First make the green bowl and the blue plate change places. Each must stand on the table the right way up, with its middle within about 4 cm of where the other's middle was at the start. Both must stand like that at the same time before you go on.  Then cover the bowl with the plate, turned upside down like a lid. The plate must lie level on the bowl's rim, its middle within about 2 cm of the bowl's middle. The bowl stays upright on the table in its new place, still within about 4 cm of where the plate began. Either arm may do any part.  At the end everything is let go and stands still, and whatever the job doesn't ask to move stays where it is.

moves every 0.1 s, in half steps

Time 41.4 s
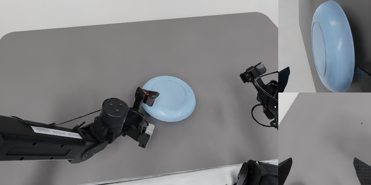C554 R585620340517558580560558445090 L509634332567537565473593474089

L505528505495502505500
L507528505495502505500
L507526505495502505500
L504516501
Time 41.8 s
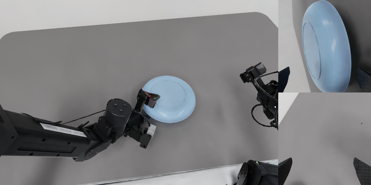C554 R585620340517558580560558445090 L509639332565541563470591471089

L497512495
L482506481
L468504467
L464478467
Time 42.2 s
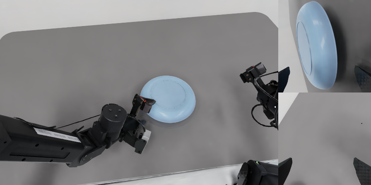C554 R585620340517558580560558445090 L505640328565543563469590470089

L468458469
L477424477
L483408479
L488416486
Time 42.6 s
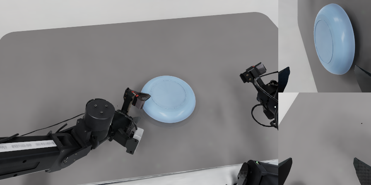C554 R585620340517558580560558445090 L501624324566540564471592473089

L491440489
L495478493495500503500
L499492496
hold
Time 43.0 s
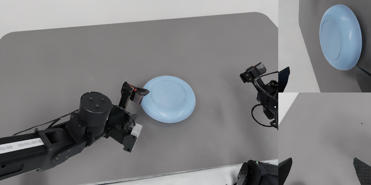C554 R585620340517558580560558445090 L499619323565542563470591471089

L502496500
L504496501
L504496501
L502496502
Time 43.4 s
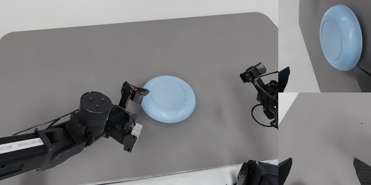C554 R585620340517558580560558445090 L500619323565542563470591471089

hold
hold
hold
hold
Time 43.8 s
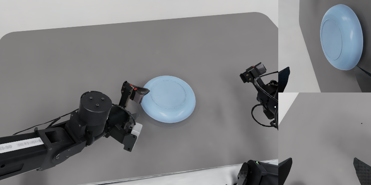C554 R585620340517558580560558445090 L500619323565542563470591471089

hold
hold
hold
hold
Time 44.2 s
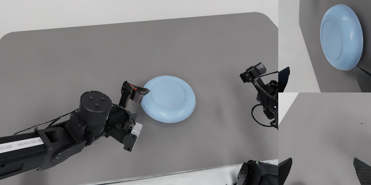C554 R585620340517558580560558445090 L500619323565542563470591471089

hold
hold
hold
hold
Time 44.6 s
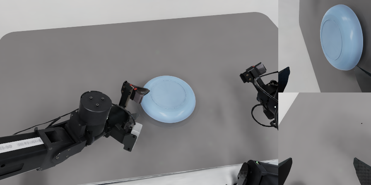C554 R585620340517558580560558445090 L500619323565542563470591471089

done
